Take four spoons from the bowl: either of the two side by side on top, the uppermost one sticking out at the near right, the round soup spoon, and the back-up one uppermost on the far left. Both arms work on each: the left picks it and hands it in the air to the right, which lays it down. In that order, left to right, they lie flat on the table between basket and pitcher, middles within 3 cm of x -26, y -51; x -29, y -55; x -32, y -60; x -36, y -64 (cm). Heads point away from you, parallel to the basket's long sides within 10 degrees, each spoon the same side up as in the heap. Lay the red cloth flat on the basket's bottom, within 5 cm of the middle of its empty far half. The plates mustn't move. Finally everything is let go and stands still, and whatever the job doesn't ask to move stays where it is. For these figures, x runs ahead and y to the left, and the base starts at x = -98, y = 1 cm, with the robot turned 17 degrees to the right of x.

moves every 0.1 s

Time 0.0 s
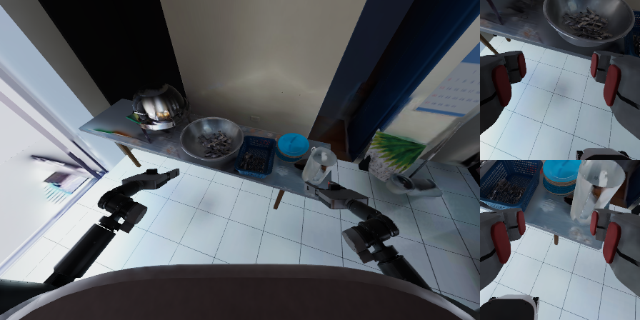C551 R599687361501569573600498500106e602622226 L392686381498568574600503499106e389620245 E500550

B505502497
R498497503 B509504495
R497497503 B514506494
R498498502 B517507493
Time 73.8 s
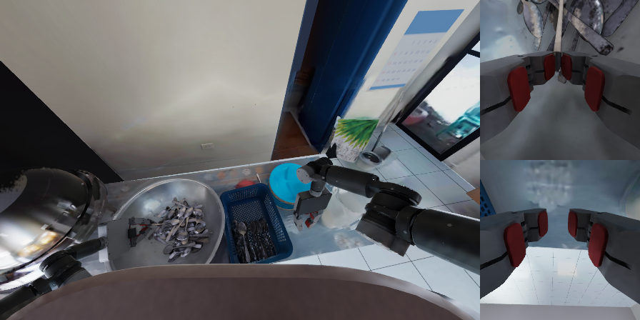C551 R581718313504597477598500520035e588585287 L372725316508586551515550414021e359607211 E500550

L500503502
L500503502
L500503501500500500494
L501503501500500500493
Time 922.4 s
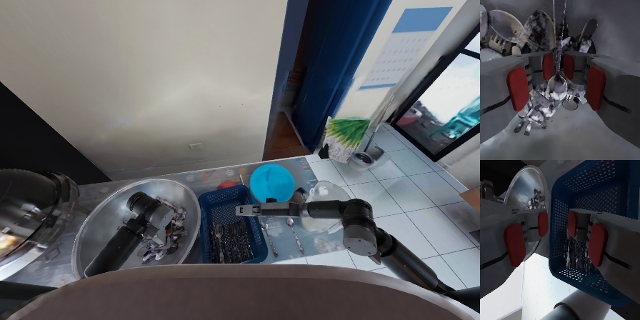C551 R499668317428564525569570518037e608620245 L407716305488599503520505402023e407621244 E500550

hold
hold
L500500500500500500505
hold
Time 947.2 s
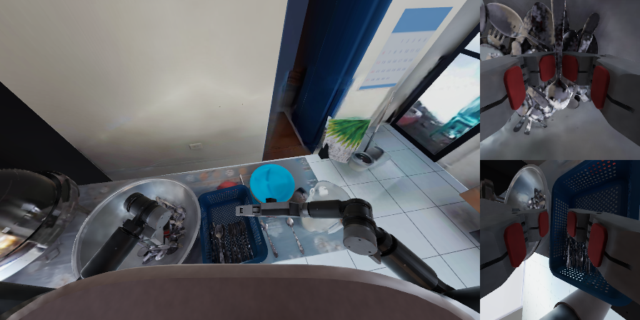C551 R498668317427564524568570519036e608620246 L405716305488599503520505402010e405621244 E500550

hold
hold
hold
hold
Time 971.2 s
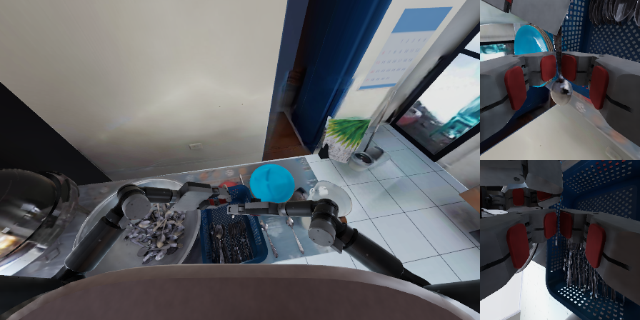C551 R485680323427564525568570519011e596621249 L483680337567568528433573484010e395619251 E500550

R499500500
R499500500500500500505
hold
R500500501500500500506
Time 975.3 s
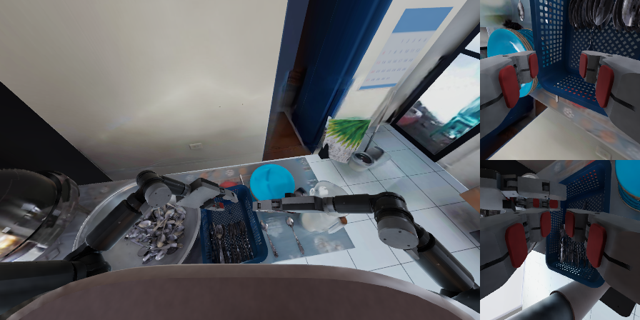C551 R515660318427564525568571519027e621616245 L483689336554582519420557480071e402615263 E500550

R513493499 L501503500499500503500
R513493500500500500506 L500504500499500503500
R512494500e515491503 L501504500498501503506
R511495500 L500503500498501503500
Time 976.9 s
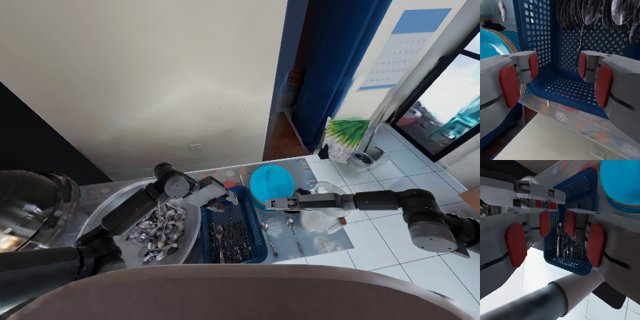C550 R532656321427564524568570520028e655592259 L487696339543589514414545478069e414609272 E500550

L501502499499500502500
R500500501500500500507 L501502500499500502505e500494508
L500502501499500502500e498495508
hold
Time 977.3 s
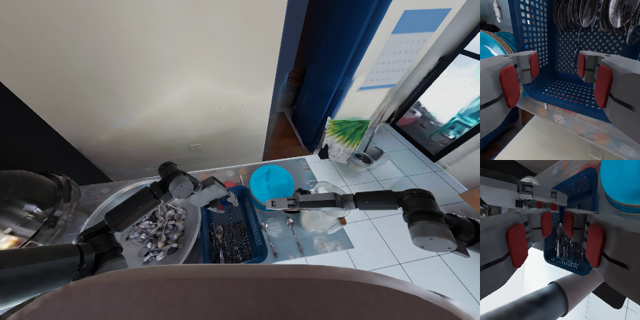C550 R532656321427564524568570520029e655592259 L487698338540591512412542477069e414608275 E500550

R500499500500500500506 L500501500499501501505
L500502500499501502500
L500501500
L501501500500500501505
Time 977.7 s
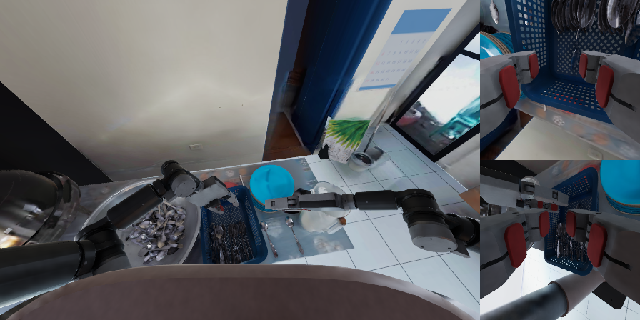C550 R532656321427564524568570520033e655592259 L487699338539592510411540477070e416606276 E500550

L500502500499500502500
L500501500
L501501500499500501500
hold
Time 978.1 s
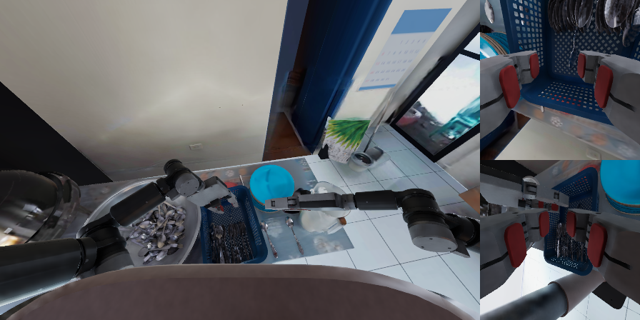C550 R532656321427564524568570520033e655592259 L486700338537593509410538477067e417605277 E500550

L501500500500500501500e497496506
Le496496506
hold
L500499501500500500506
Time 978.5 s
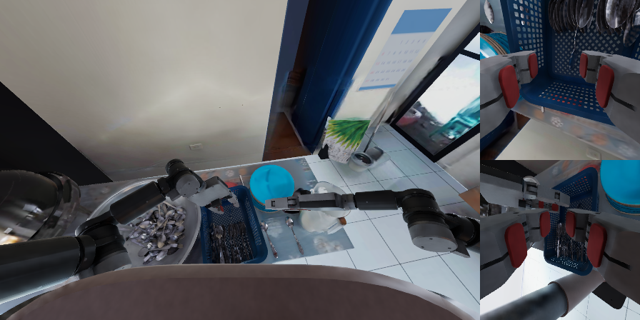C550 R532656321427564524568570520031e655592259 L487700338536593509410537477073e416604279 E500550

hold
R500499500500500500506
hold
hold
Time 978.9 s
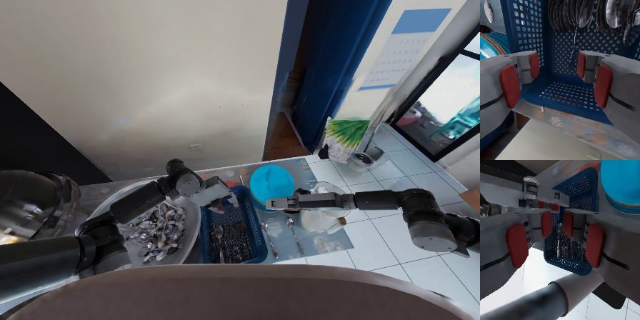C550 R532656321427564524568570520024e655592259 L487700338536593509410537477067e416604279 E500550

R500499500500500500506 L500499500500500500505
hold
hold
L500500500500500500505
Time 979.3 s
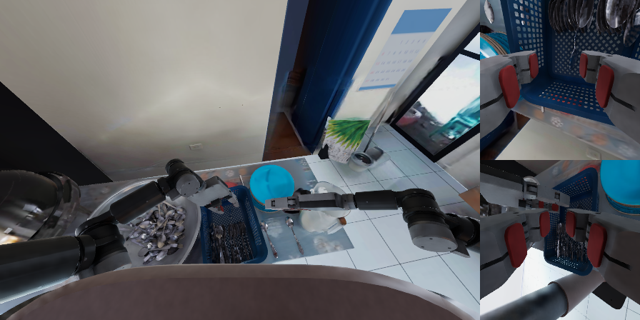C550 R532656321427564524568570521032e655592259 L487700338536593509410537477070e416604279 E500550

hold
hold
hold
hold
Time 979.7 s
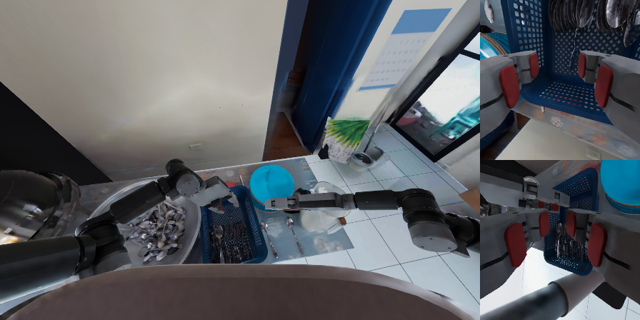C550 R532656321427564524568570521031e655592259 L487700338536593509410537477070e416604279 E500550

hold
hold
R500500500500500500507
hold
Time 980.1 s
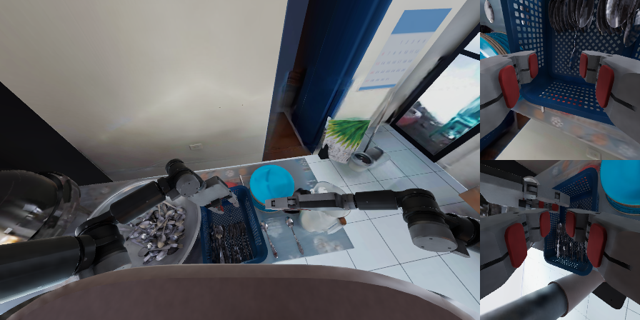C550 R532656321427564524568570521028e655592259 L487700338536593509410537477072e416604279 E500550

hold
R500499500500500500506
L500499500500500500505
hold
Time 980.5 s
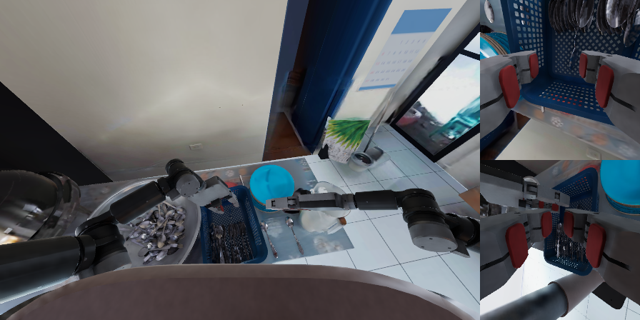C550 R532656321427564524568570521029e655592259 L487700338536593509410537477070e416604279 E500550

R500499500500500500505
hold
hold
R500500500500500500505
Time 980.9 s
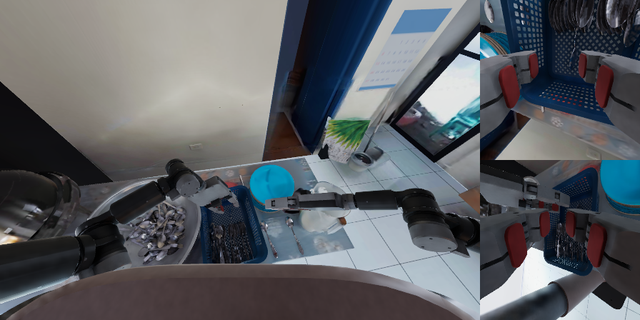C550 R532656322427564524568570521032e655592259 L487700338536593509410537477071e416604279 E500550

hold
hold
hold
hold
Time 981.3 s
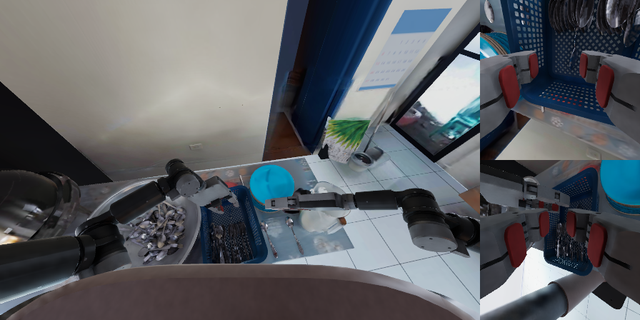C550 R532656322427564524568570521033e655592259 L487700338536593509410537477072e416604279 E500550

hold
hold
R500499500500500500506
hold
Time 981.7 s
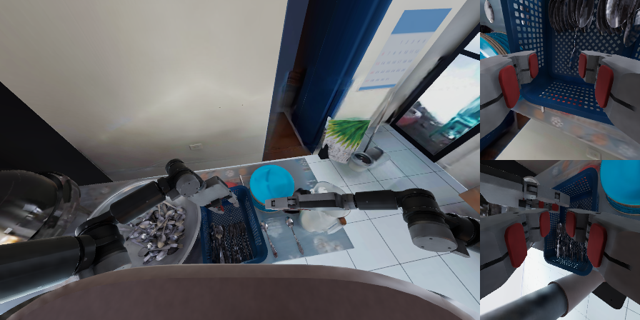C550 R532656322427564524568570521028e655592259 L487700338536593509410537477071e416604279 E500550

hold
R500499500500500500506
hold
hold
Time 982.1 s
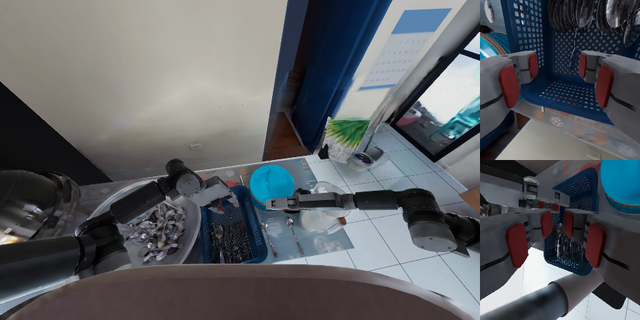C550 R532656322427564524568570521028e655592259 L487700338536593509410537477071e416604279 E500550

R500499500500500500506
hold
hold
hold
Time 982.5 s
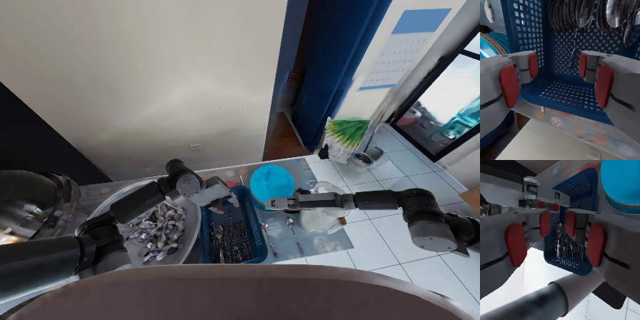C550 R532656322427564524568570521031e655592259 L487700338536593509410537477071e416604279 E500550

hold
hold
hold
R500500500500500500505
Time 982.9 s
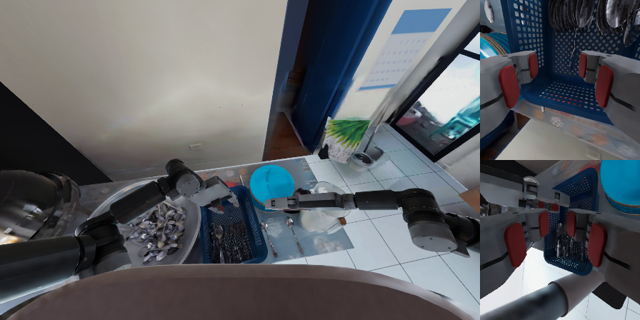C550 R532656322427564524568570521033e655592259 L487700338536593509410537477071e416604279 E500550

hold
hold
R500499500500500500506
hold
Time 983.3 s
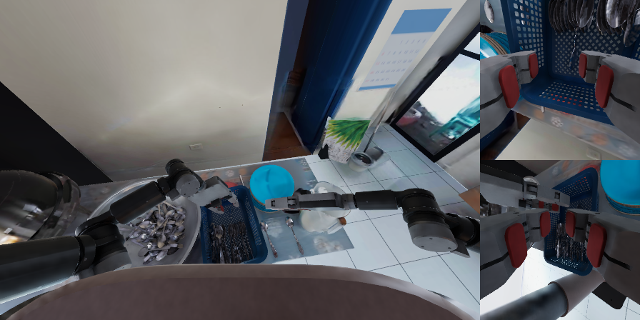C550 R532656322427564524568570521027e655592259 L487700338536593509410537477071e416604279 E500550

hold
R500500500500500500507
hold
hold
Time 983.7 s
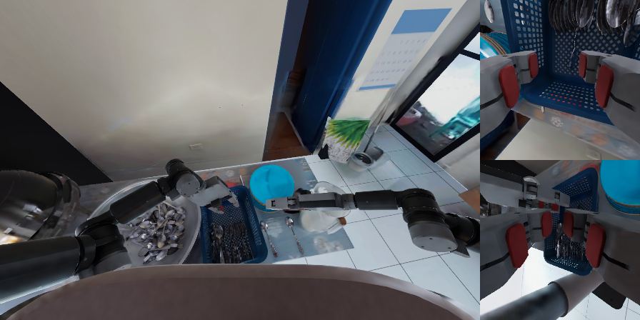C550 R532656321427564524568570521024e655592259 L487700338536593509410537477071e416604279 E500550

R499499500500500500506
hold
hold
hold
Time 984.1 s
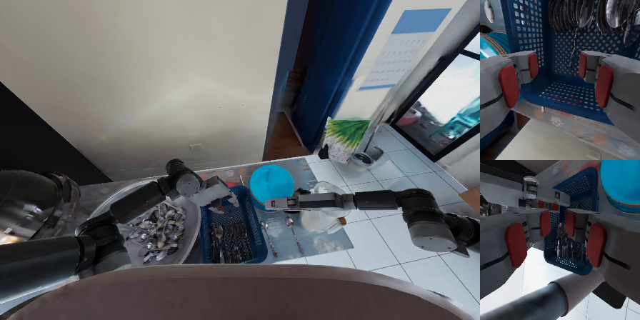C550 R532656321427564524568570520031e655592259 L487700338536593509410537477071e416604279 E500550

hold
hold
hold
R500499500500500500506
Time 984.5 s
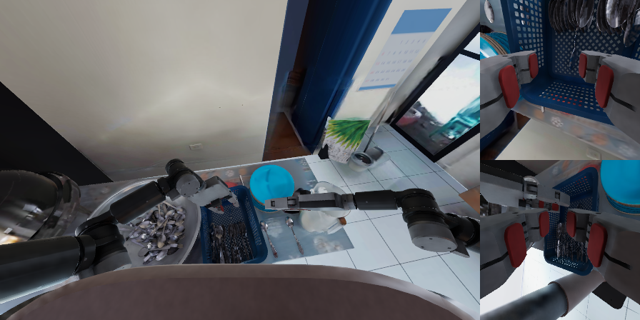C550 R532656321427564524568570521033e655592259 L487700338536593509410537477071e416604279 E500550

hold
hold
R500499500500500500507
hold
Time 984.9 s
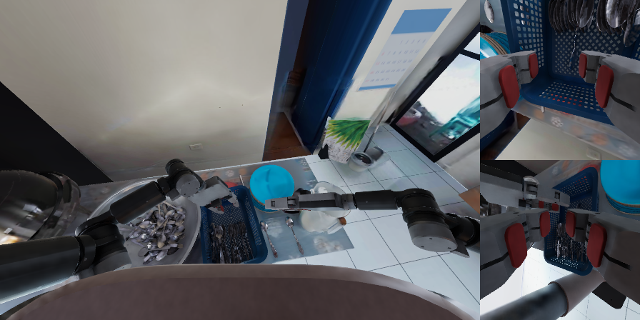C550 R532656321427564524568570520028e655592259 L487700338536593509410537477071e416604279 E500550

hold
R500500500500500500506
hold
hold
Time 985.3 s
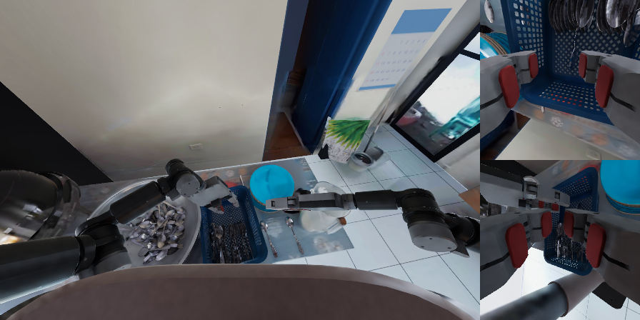C550 R532656321427564524568570520028e655592259 L487700338536593509410537477071e416604279 E500550

R500499500500500500506
hold
hold
hold
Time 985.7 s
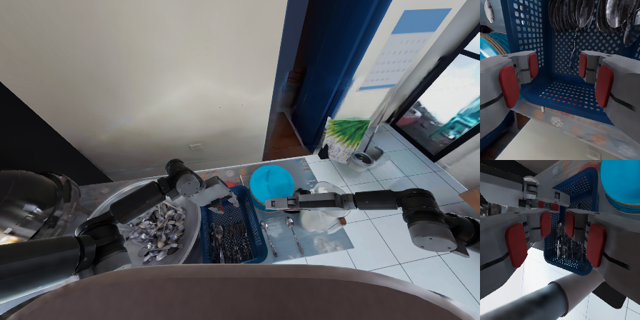C550 R532656321427564524568570520028e655592259 L487700338536593509410537477071e416604279 E500550

R501500500500500500505
hold
B501496500
R500499500500500500507 B502491499
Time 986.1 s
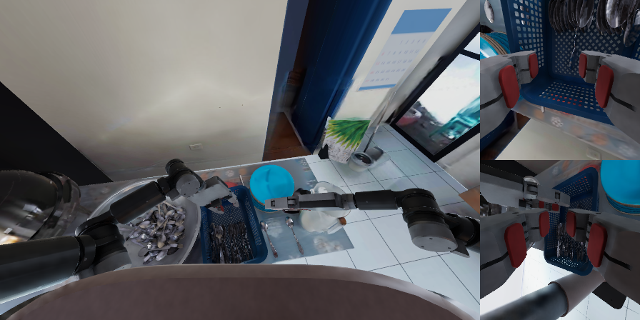C550 R532656321427564524568570520032e655592259 L487700338536593509410537477071e417604279 E500550

B503486499
B504483499
R500499500500500500506 B504482500
B504481500
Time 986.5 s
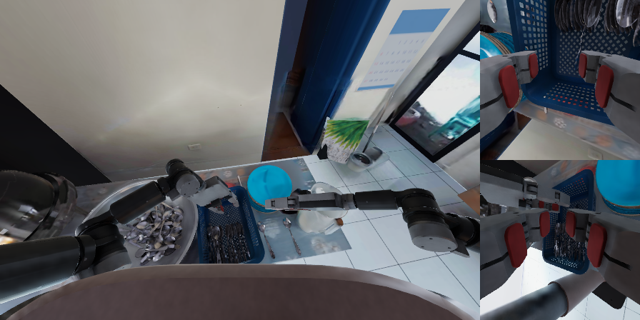C550 R530657323427564524568570520028e652593259 L485701340536593509410537478071e414604281 E500550

B504481500
R500500500500500500505 B504481500
B504481500
B504482500
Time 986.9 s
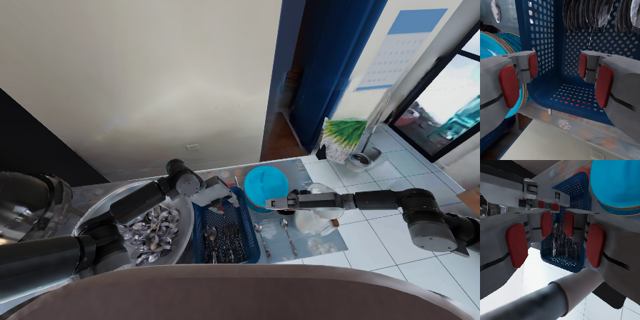C551 R534656319427564524568570520027e656591256 L489699336536593509410537477071e418603277 E500550

B504482499
B504482499
B504481500
B504481500
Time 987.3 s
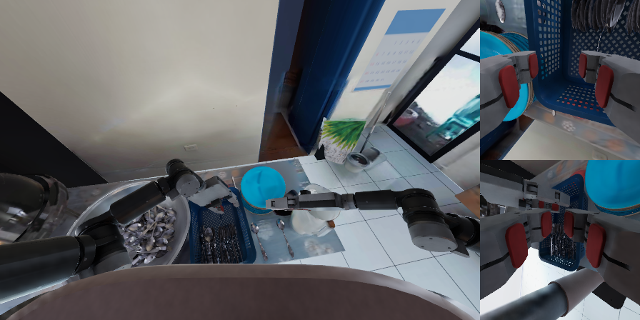C551 R534657320427564525568570519029e656593256 L489701337536593509410537478071e417605279 E500550

R500499500500500500507 B504481499
B504481500
B504482500
R500499500500500500506 B504482500
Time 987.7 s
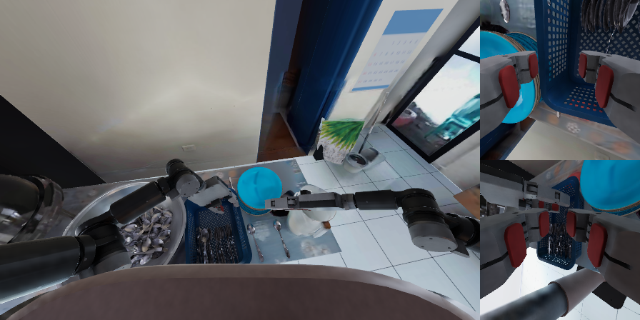C550 R528657319427564525568570520033e650593255 L483701336536593509410537478071e412604278 E500550

B504482499
B504481499
R500499500500500500506 B503486500
B501491500
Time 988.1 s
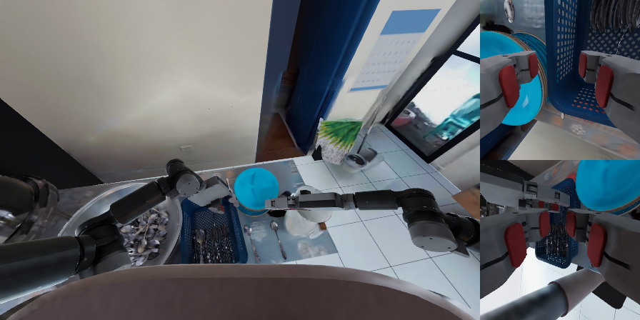C551 R528658320427564525568570520032e650594256 L483702337536593509410537478071e412606279 E500550

hold
hold
hold
hold
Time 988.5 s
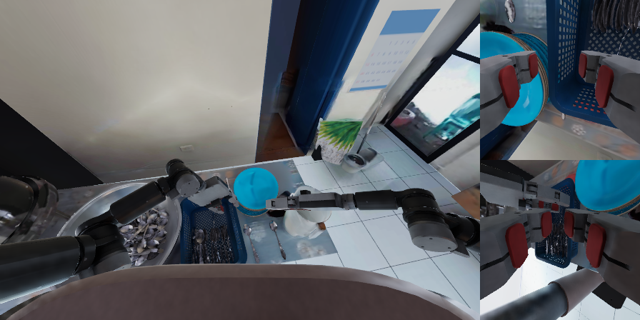C551 R528658320427564525568570520028e650594256 L483702337536593509410537478071e412606279 E500550

hold
hold
hold
hold
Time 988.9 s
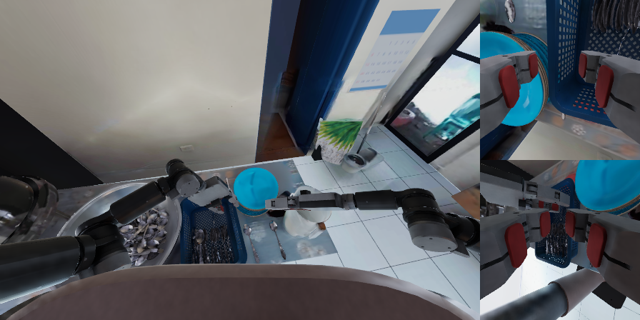C551 R528658320427564525568570520031e650594256 L483702337536593509410537478071e412606279 E500550

hold
hold
hold
R500500500500500500506
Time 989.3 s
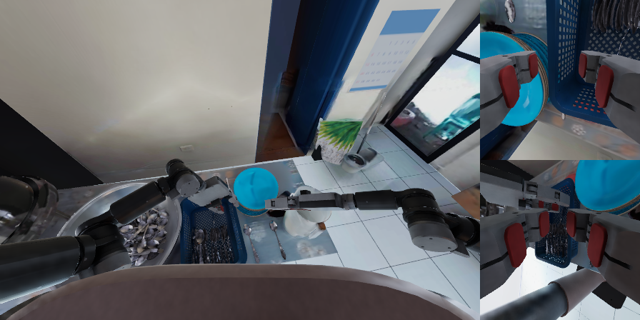C551 R528658320427564525568570520033e650594256 L483702337536593509410537478071e412606279 E500550

hold
hold
R500499500500500500507
hold
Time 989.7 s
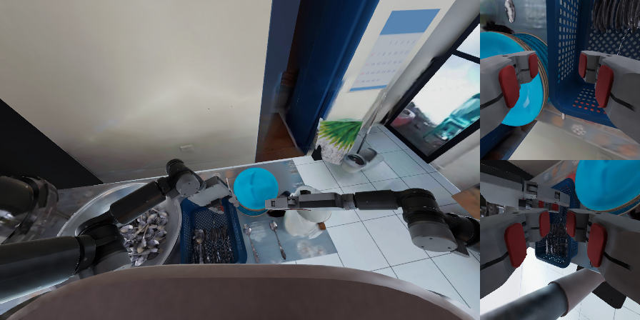C551 R528658320427564525568570520029e650594256 L483702337536593509410537478071e412606279 E500550

hold
hold
hold
hold
